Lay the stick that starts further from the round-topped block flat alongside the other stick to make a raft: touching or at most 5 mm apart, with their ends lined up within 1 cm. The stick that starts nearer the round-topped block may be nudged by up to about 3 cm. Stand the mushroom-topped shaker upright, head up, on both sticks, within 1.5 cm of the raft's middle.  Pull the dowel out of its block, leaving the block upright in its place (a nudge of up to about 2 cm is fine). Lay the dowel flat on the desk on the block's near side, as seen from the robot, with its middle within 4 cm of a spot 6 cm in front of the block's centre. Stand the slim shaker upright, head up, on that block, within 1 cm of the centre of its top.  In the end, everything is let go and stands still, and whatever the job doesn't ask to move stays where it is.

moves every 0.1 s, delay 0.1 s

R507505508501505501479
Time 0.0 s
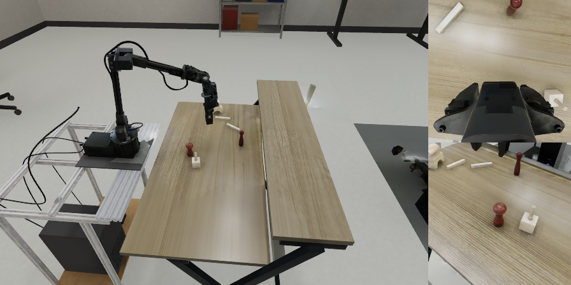C539 R494639458508600496492504600051

R517507514502512499479
R522513519502517500488
R523514523502517501500
R524514524502517501500
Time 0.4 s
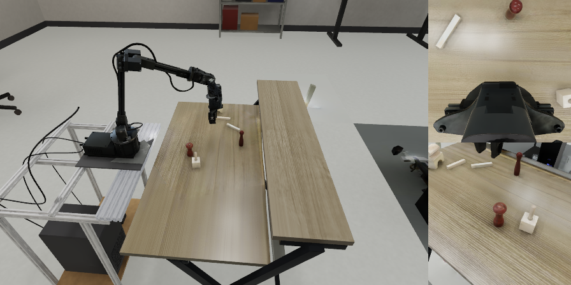C539 R499644464504600496512503599031

R524515523502517500500
R524515523502517500500
R525515522502517500500
R525516522502517500500
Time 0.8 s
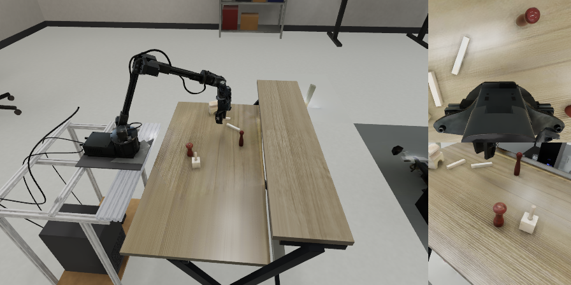C539 R507650473501600497535502594031

R523515521502516500500
R515510514502510500500
R513508511502509499500
R514507510502511499500
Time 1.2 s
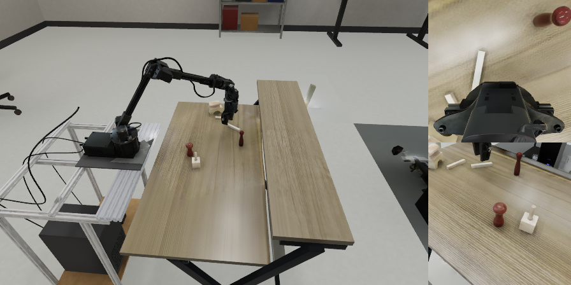C539 R512655478499600499548502588031

R514507510502510499500
R512507509501508499500
R509503506501505498500
R508503504501505498500
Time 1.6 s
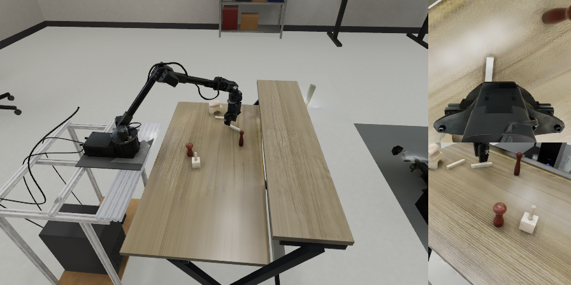C539 R515659481497600499557502582031

R508502504501506498500
R509503504501506498500
R508503504501505498500
R508503504501505498500
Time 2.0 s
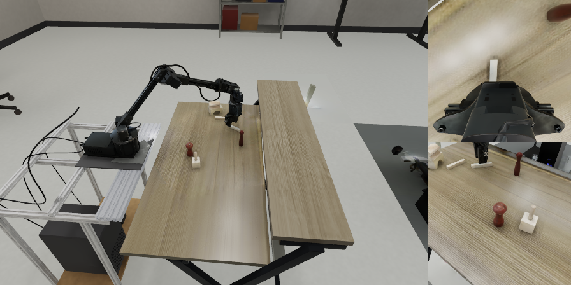C539 R517661483497600500562502579031

R507502503502504498500
R506499502502503498500
R505497501501502498500
R505497500501502498500
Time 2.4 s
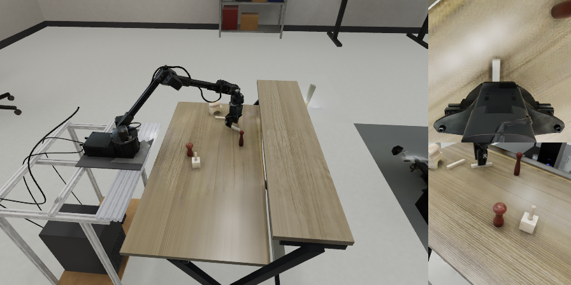C539 R517662483496600500563502578031

R506496500501502498500
R505497500501503498500
R504498500
R502499499
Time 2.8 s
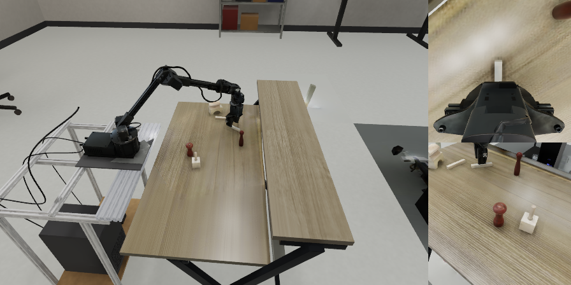C539 R518662484498600501564501577031

R502499499
hold
R501499499
hold
R502511497499500499500
R502521494
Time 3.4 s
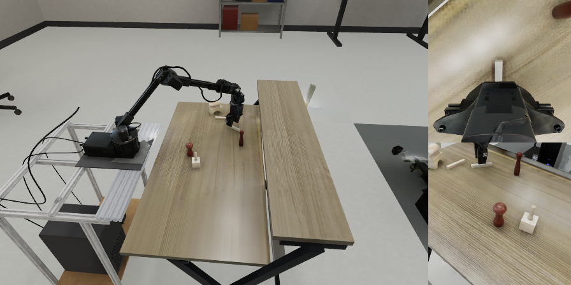C539 R518662484498600501564500576031

R500520494
R498511496499500501468
R498505498499499500468
R498502499499499500482
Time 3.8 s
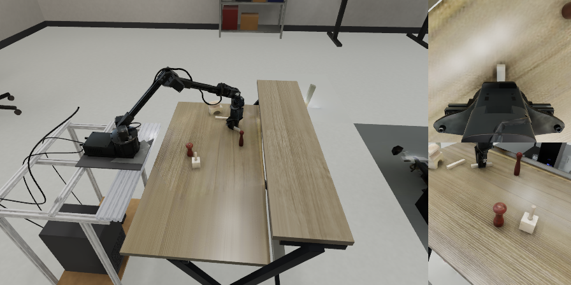C539 R519666484499600501564499576009

R498502499499499501492
R499501499499499500492
R498502499499499500492
R499489500
R501474501500500499492
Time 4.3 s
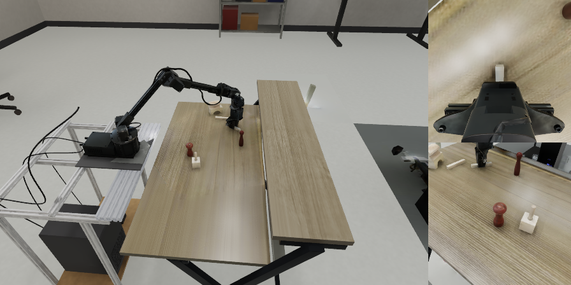C539 R519666484499600502564499576009

R502472501
R503473502
R504481501
R503489500
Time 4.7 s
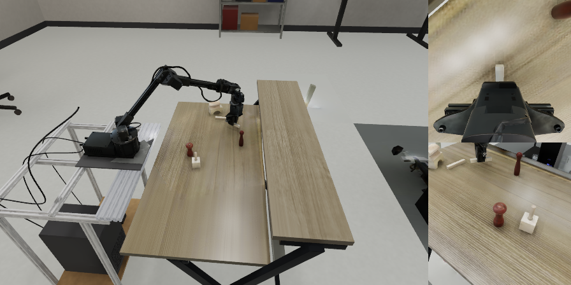C539 R518661484498600501564501576009

R503493499
R502494500
R502494500
R502494500
R502494500
R501496500
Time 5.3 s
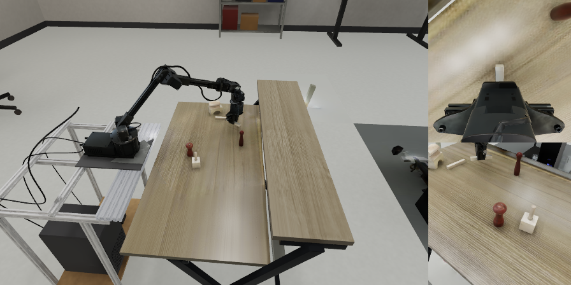C539 R518659484499600501565500576009

hold
hold
hold
R494501506500492500492
R488502512500485500492
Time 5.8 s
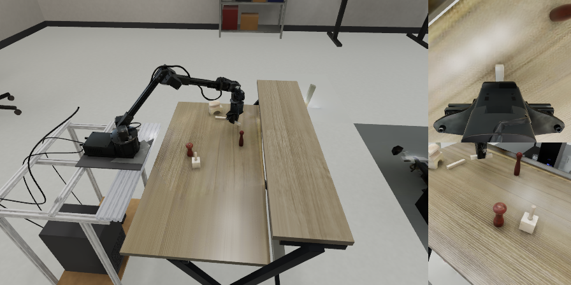C539 R518659484499600501564499577009

R484502515500481500492
R481506519499479500492
R481507520499479500492
R481506519500479500492
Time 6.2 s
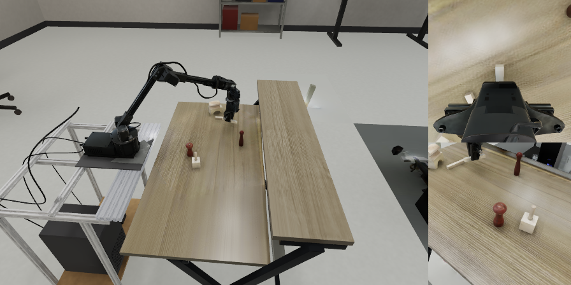C539 R513660488499600501545500589009

R482509517500479501492
R483510516500480501492
R488518511500486501492
R492524507499492502492
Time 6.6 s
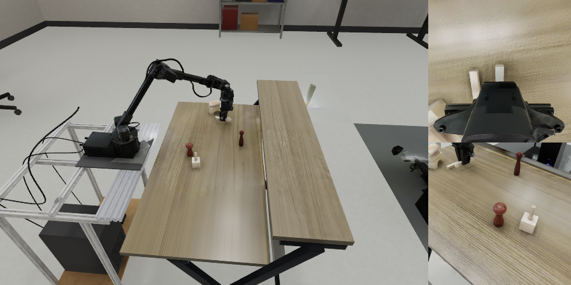C539 R508662493499600501521500598009

R495518503499496502514
R495513501499498502509
R496508502500498502506
R497507502
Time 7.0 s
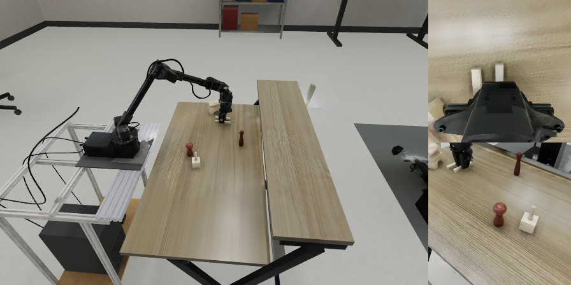C539 R507665494499600501518499598018

R497507501
R497506501
R498495502500499500500
R501482502
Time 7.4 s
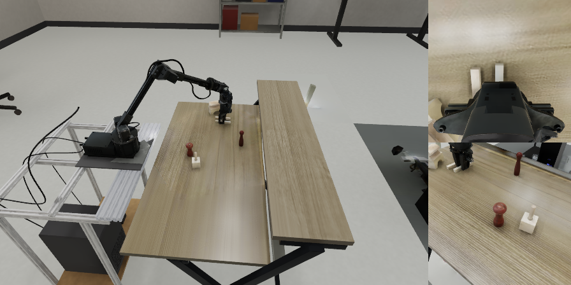C539 R507666494499600500516500599018

R500482494
R499487486500501500500
R501489482
R501496481501501498500
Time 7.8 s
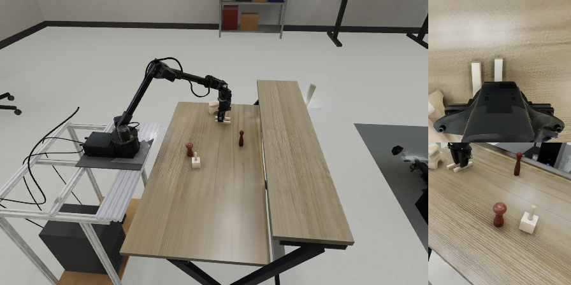C539 R505663493498600500514500599018

R500504483501501499500
R500510484
R500511491
R500510497
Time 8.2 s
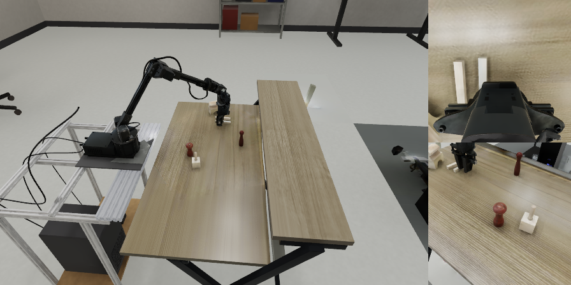C539 R504666488498600500514500599018

R502503504
R502500508
R502500508
R503499507
